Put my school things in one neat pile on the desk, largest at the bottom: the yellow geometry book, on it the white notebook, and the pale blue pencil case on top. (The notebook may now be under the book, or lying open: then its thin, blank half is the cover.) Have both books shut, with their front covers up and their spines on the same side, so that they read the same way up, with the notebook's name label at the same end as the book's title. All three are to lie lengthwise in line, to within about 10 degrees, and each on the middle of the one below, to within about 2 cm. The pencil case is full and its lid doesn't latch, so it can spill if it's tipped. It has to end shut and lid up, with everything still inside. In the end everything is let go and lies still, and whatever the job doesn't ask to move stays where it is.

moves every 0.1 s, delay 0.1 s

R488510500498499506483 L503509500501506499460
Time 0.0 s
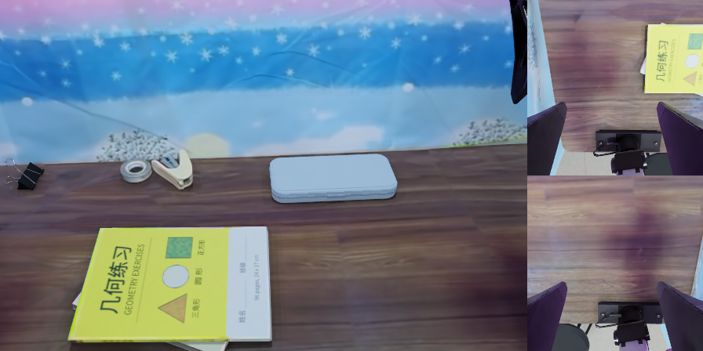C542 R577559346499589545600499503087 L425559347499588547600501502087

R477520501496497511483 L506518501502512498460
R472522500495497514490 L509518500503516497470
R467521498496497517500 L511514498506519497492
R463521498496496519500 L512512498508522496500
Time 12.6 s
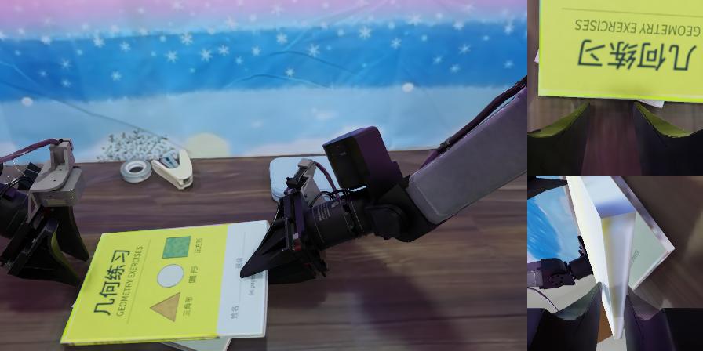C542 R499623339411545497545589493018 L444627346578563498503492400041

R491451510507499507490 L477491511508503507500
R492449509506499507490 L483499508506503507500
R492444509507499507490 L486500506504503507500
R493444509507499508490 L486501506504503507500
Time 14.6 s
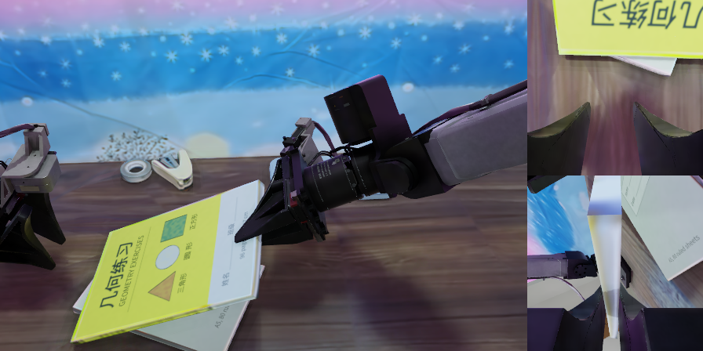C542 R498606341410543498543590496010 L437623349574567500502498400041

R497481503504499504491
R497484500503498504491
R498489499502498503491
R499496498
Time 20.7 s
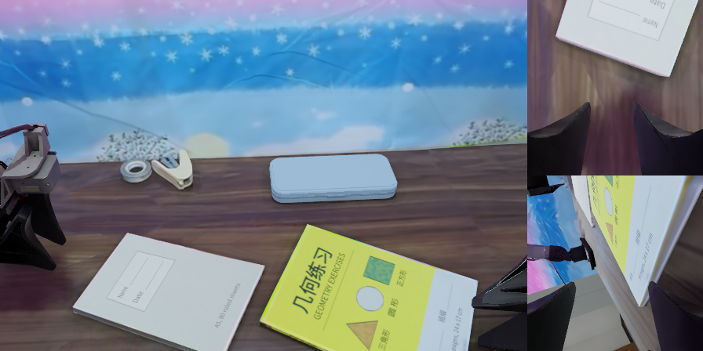C542 R568621322413536534534593488070 L437623349575566500502498400041

R506511486497497498500
R505511485497496498500
R502511485496496498500
R499512485495496498500
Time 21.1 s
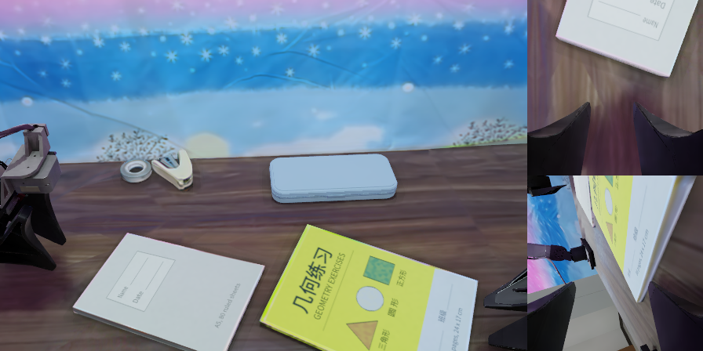C542 R571621322413535536534593490070 L437623349575566500502498400041

R497511485494496499500
R497510485493497500500
R496510486492497500500
R496509486492497500500
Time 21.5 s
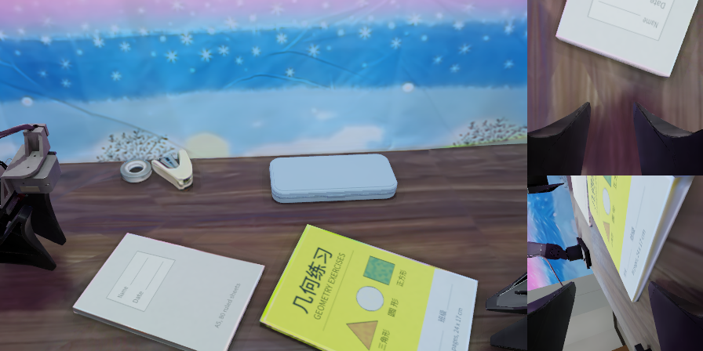C542 R571622322413536535535593492070 L437623349575566500502498400041

R496507487493497500500
R497505490495498500500
R497504493497499500500
R497502495
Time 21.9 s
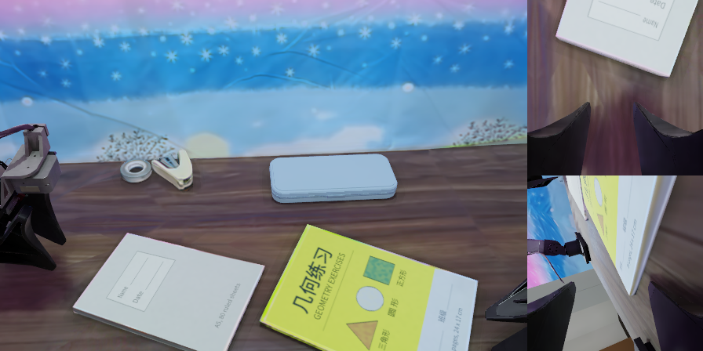C542 R571623320413538531536592488070 L437623349575566500502498400041

R497501496
R498500498
hold
hold
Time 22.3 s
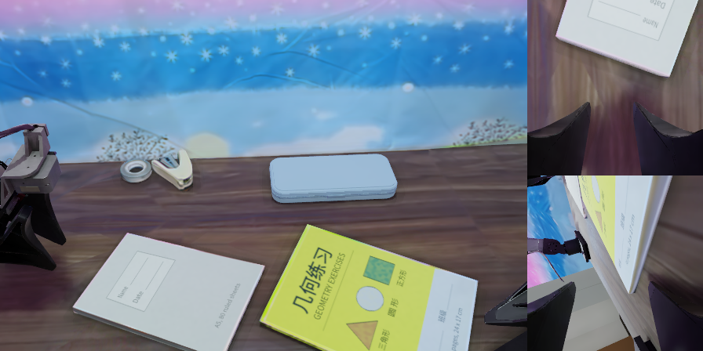C542 R570624319413538531536592487070 L437623349575566500502498400041

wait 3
R493486504500498501500 L507499495500494500526
R486473507500497500500 L514499490500488500526
R486469510501497500500 L517496486497485499515
R479475517501496501500 L519495483490479497500
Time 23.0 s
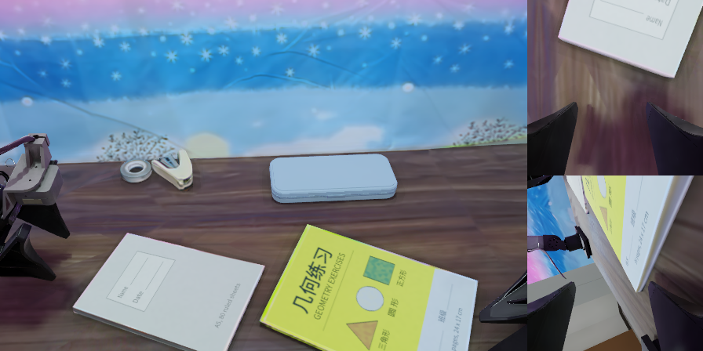C542 R568620318412539527538592488070 L438624348573568508502509400066

R471483522499494502500 L521498482485475495500
R464484524497494503500 L522499479482472494500
R472483515493498505500 L518499481480474493500
R470485512489498505500 L519500481479473492500
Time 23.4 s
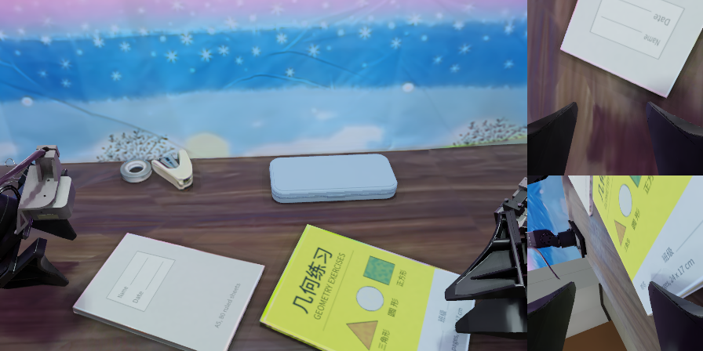C542 R559618325411540521541591499070 L442623346570568520512517402066

R467488514492496504500 L519502481480472492500
R461490517492493503500 L522502477480471491500
R472493513491496502500 L518501480479474491500
R472493518493496500500 L517503480479473490500
